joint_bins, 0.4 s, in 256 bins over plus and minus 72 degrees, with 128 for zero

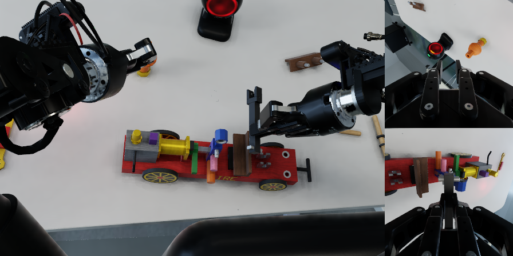R joints 109 -36 -35 110 -3 13 -14, 306 -60 205, 13 53 -84, 3 84 54, 14. L joints -130 41 67 -117 -2 4 -12, 401 146 270, 56 -50 -66, -10 75 -66, 24. Camera 3 197 883, 41 -18 -89, -9 -98 16

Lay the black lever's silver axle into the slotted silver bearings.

129 134 128 124 177 107 106 0 145 131 126 127 108 165 118 76
